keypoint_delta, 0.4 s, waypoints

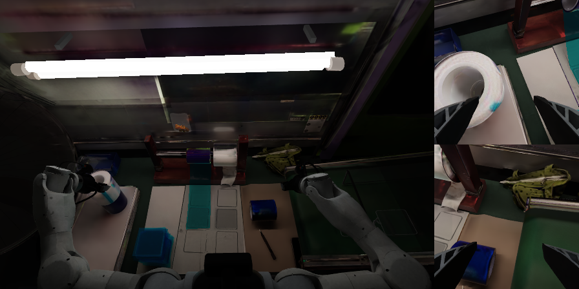R 322 946 527, -13 81 57, 97 0 23, 80. L -563 892 499, 15 89 43, 95 -1 -32, 69. Camera 1245, -3 77 63, 100 3 0

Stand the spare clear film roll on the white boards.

L489497530483512482489511471
